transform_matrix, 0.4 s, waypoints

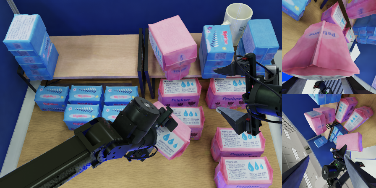R 338 -132 367, 54 66 -53, -58 -18 -80, 88. L 306 -10 207, 44 -46 -77, 46 -62 63, 70. Camera 5 -5 859, 54 8 -83, 5 -100 -6
right matrix: 0.618 -0.576 0.535 0.338 -0.733 -0.176 0.657 -0.132 -0.284 -0.798 -0.531 0.367; gripper: 0.088
left matrix: 0.773 0.458 0.438 0.306 0.631 -0.623 -0.462 -0.010 0.062 0.634 -0.771 0.207; gripper: 0.070

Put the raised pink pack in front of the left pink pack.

right matrix: 0.618 -0.577 0.534 0.338 -0.733 -0.178 0.657 -0.132 -0.284 -0.797 -0.533 0.367; gripper: 0.089
left matrix: 0.196 0.971 0.139 0.293 0.892 -0.118 -0.437 -0.056 -0.408 0.210 -0.889 0.154; gripper: 0.029
